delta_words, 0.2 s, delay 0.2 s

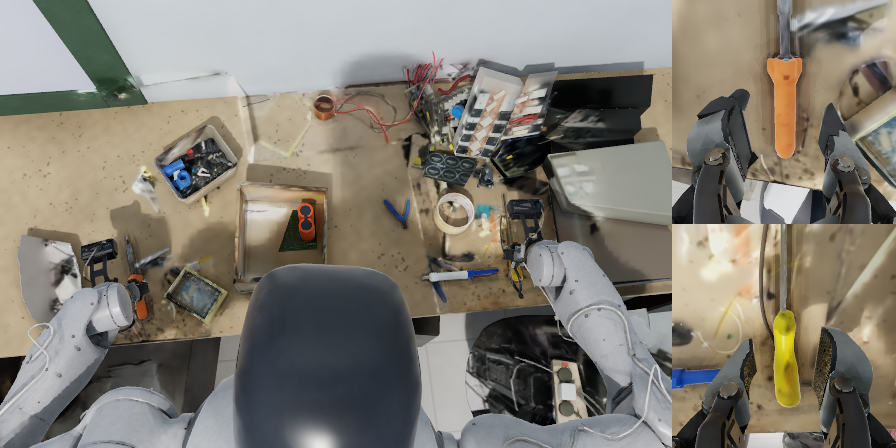R 430 1263 345, -2 92 38, 100 0 5, 44. L -438 1247 251, -11 93 36, 95 0 30, 48. Camera 1306, 1 95 31, 100 -1 0

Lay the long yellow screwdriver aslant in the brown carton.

R left 1 down 27 near 2 tipnear 1 close 44 L right 0 open 1
